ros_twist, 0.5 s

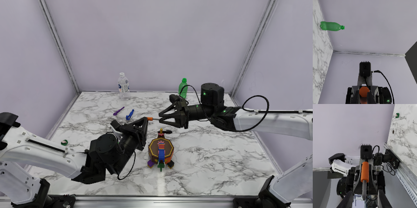R 216 -25 272, -9 99 -12, 5 -12 -99, 28. L 206 40 261, 90 -44 9, -3 14 99, 11. Camera -174 1 659, 77 -1 -64, 0 -100 1

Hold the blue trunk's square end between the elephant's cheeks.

right_twist: {linear: {x: -0.004, y: 0.033, z: -0.002}, angular: {x: -0.01, y: -0.01, z: 0.00}}
right_gripper: {position: 0.028}
left_twist: {linear: {x: 0.000, y: 0.000, z: 0.000}, angular: {x: 0.00, y: 0.00, z: 0.00}}
left_gripper: {position: 0.000}
